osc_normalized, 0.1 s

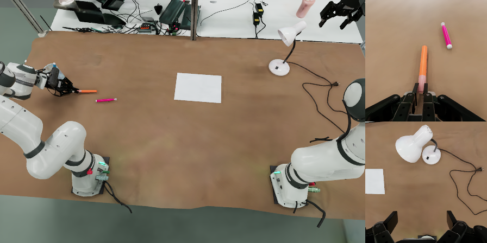R 552 -576 507, -2 6 -100, -1 -100 -6, 88. L 476 736 24, 8 -72 -69, -99 -11 0, 12. Camera -224 12 1169, 41 3 -91, 5 -100 -1

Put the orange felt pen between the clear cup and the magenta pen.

[0.000, 0.000, 0.000, 0.000, 0.000, 0.000, -1.00, -0.001, 0.003, -0.014, 0.000, 0.000, 0.000, 0.96]
